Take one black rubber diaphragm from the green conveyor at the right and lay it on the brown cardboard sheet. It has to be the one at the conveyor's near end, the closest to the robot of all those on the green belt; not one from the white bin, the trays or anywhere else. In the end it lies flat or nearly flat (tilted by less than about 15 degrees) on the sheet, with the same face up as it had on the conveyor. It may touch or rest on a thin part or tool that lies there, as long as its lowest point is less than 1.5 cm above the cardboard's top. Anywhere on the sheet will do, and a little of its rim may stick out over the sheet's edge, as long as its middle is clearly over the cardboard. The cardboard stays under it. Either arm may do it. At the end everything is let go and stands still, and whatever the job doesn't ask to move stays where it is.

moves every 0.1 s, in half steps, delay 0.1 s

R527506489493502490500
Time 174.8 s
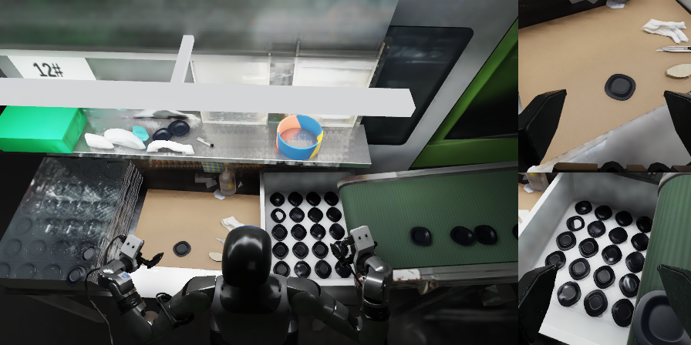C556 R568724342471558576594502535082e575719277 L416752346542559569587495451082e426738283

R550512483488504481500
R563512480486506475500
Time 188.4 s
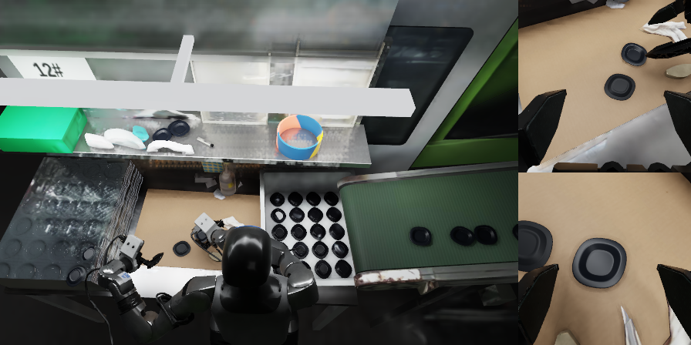C556 R453774369446570547563497577081e518740337 L416752346542559569587495451082e426738283

R501494494
R500498497
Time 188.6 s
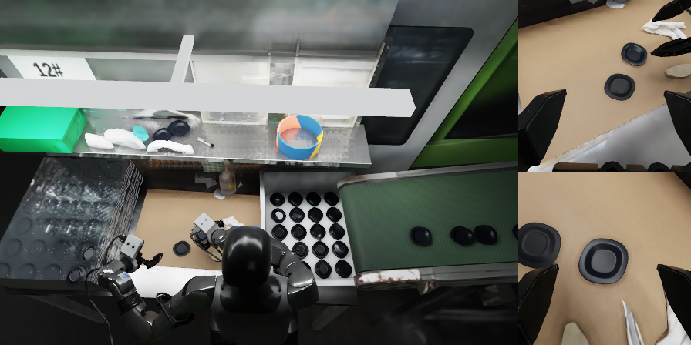C556 R453773369446570546563497578081e519740337 L416752346542559569587495451082e426738283

hold
hold
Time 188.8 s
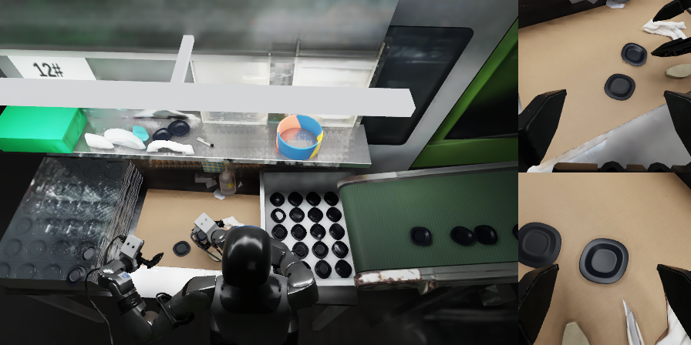C556 R453773369446570546563497578081e519740337 L416752346542559569587495451082e426738283

hold
hold
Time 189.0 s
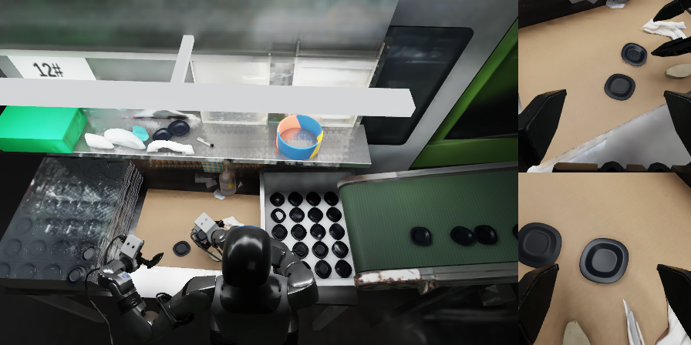C556 R453773369445570546563498578081e519740337 L416752346542559569587495451082e426738283

hold
hold
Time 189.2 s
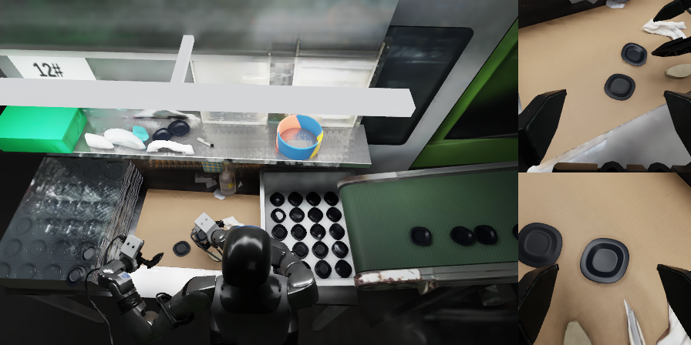C556 R453773369445570546563499578081e519740337 L416752346542559569587495451082e426738283

hold
hold
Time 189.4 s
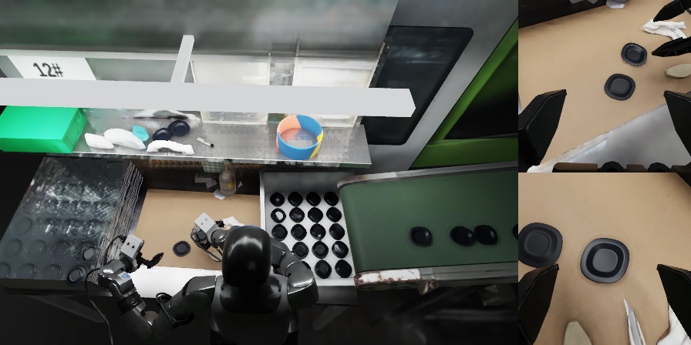C556 R453773369445570546563499578081e519740337 L416752346542559569587495451082e426738283

hold
hold
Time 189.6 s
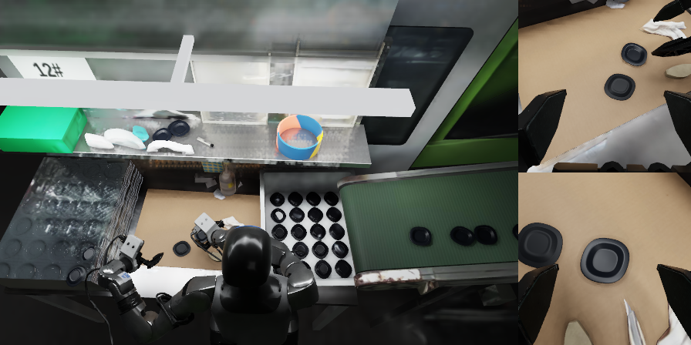C556 R453773368445570546563499578081e519740337 L416752346542559569587495451082e426738283

hold
hold
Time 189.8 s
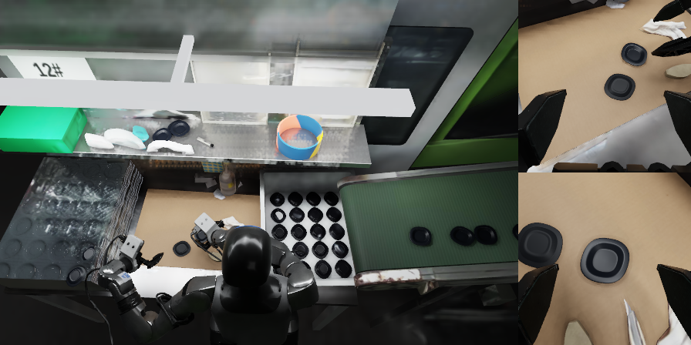C556 R453773369445570546563499578081e519740337 L416752346542559569587495451082e426738283

hold
hold
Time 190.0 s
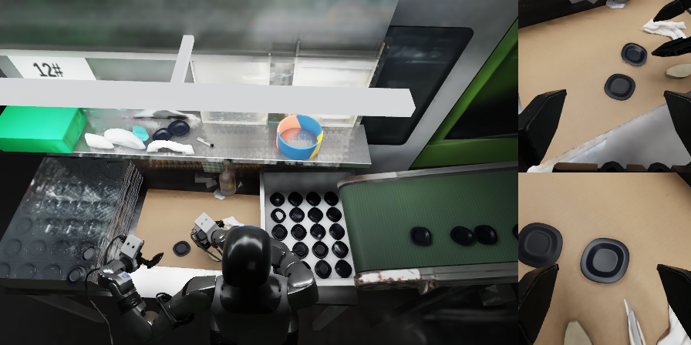C556 R453773369445570546563499578081e519740337 L416752346542559569587495451082e426738283

hold
hold
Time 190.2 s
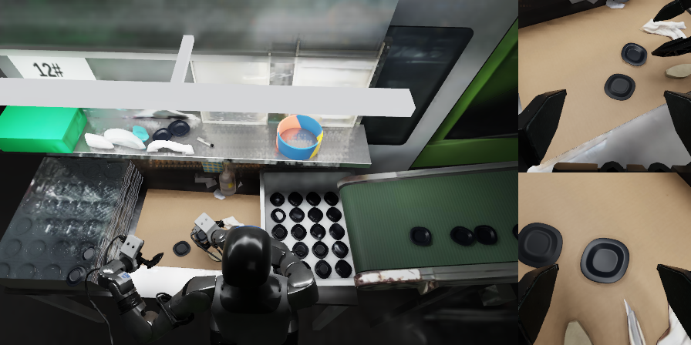C556 R453773369445570546563499578081e519740337 L416752346542559569587495451082e426738283

done
